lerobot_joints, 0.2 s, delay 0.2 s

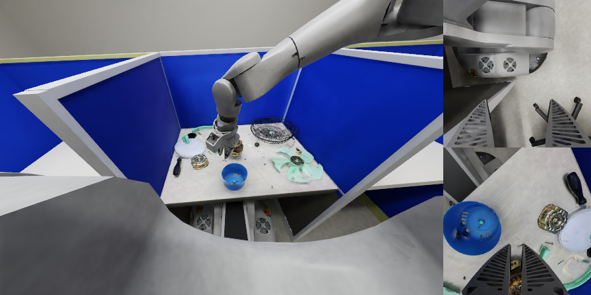R joints 31 -16 -119 -118 25 -36 49, 194 59 126, 24 8 -97, 53 83 20, 22. L joints 166 21 -10 -155 73 15 -65, -179 279 -78, 16 0 -99, -99 0 -16, 119. Base. Head 4 42. Camera -241 28 556, 75 7 -66, 6 -100 -3
{"right_j1.pos": 31.3, "right_j2.pos": -16.1, "right_j3.pos": -118.5, "right_j4.pos": -118.0, "right_j5.pos": 24.5, "right_j6.pos": -36.1, "right_j7.pos": 48.9, "right_grip.pos": 19, "left_j1.pos": 165.6, "left_j2.pos": 20.6, "left_j3.pos": -9.6, "left_j4.pos": -155.5, "left_j5.pos": 72.9, "left_j6.pos": 14.7, "left_j7.pos": -64.6, "left_grip.pos": 99, "forward.pos": 0.0, "left.pos": 0.0, "turn_left.pos": 0.0, "pan.pos": 4.3, "tilt.pos": 41.8}

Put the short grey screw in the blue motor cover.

{"right_j1.pos": 26.8, "right_j2.pos": -13.5, "right_j3.pos": -123.7, "right_j4.pos": -99.6, "right_j5.pos": 11.2, "right_j6.pos": -10.7, "right_j7.pos": 50.3, "right_grip.pos": 30, "left_j1.pos": 165.6, "left_j2.pos": 20.6, "left_j3.pos": -9.6, "left_j4.pos": -155.5, "left_j5.pos": 72.9, "left_j6.pos": 14.7, "left_j7.pos": -64.6, "left_grip.pos": 99, "forward.pos": -0.1, "left.pos": 0.0, "turn_left.pos": 0.0, "pan.pos": 4.3, "tilt.pos": 41.6}
